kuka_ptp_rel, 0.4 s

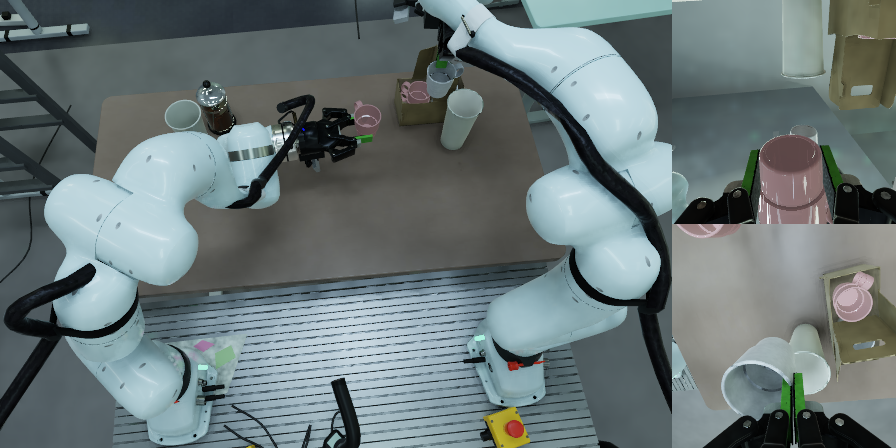R joints 6 4 7 -89 2 88 -65, 544 -275 308, -8 2 -100, 98 -16 -8, 4. L joints -48 17 16 -123 -122 111 -33, 479 -107 177, 8 -100 0, 100 8 0, 51. Camera -171 10 1131, 40 -2 -92, -10 -99 -2

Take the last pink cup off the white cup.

R: PTP_REL {A1 -2.20, A2 3.35, A3 -2.36, A4 5.17, A5 0.35, A6 -1.58, A7 2.55}
R: GRIP(0.0)
L: GRIP(10.1)
